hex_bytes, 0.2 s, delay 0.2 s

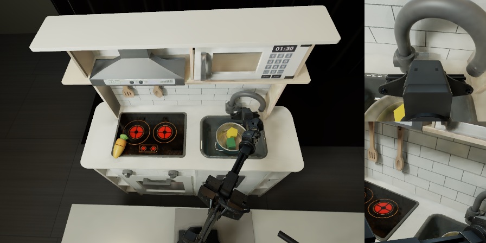R 180 694 441, -3 50 87, 100 -2 5, 9. Camera 797, -6 86 50, 100 7 0

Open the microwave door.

7A780181C8047F880291C
